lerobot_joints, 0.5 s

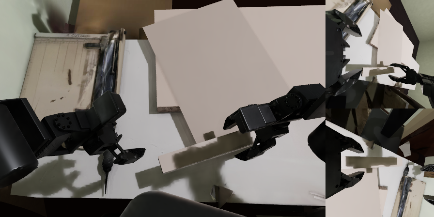R joints -39 -60 56 -124 0 31 73, 329 -142 117, -15 40 -91, 94 35 -1, 45. L joints -11 58 -17 -145 53 70 -12, 339 107 170, 32 -57 -76, -88 -48 -1, 82. Camera 145 35 838, 35 2 -94, 5 -100 0
{"right_j1.pos": -39.2, "right_j2.pos": -59.9, "right_j3.pos": 55.7, "right_j4.pos": -123.9, "right_j5.pos": -0.2, "right_j6.pos": 31.4, "right_j7.pos": 73.0, "right_grip.pos": 55, "left_j1.pos": -11.1, "left_j2.pos": 57.6, "left_j3.pos": -17.4, "left_j4.pos": -145.1, "left_j5.pos": 52.7, "left_j6.pos": 70.0, "left_j7.pos": -12.4, "left_grip.pos": 100}

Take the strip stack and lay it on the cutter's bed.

{"right_j1.pos": -45.7, "right_j2.pos": -45.8, "right_j3.pos": 61.0, "right_j4.pos": -119.5, "right_j5.pos": 5.5, "right_j6.pos": 41.0, "right_j7.pos": 75.7, "right_grip.pos": 37, "left_j1.pos": -24.1, "left_j2.pos": 52.5, "left_j3.pos": -34.1, "left_j4.pos": -141.6, "left_j5.pos": 46.9, "left_j6.pos": 70.4, "left_j7.pos": -15.4, "left_grip.pos": 100}
